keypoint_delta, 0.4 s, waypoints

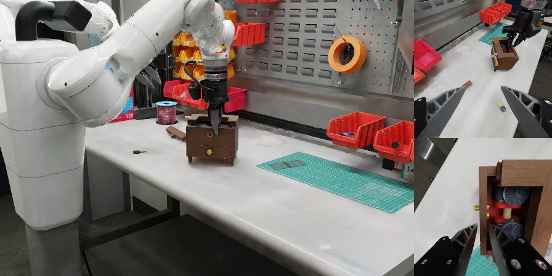R 36 353 1306, 2 100 0, 17 0 98, 21. L -181 250 1517, 65 74 -17, -25 0 -97, 68. Camera 471, 0 28 96, 100 0 0

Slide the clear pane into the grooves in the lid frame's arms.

R500457498499499498500499507 L500500500501500504499500495
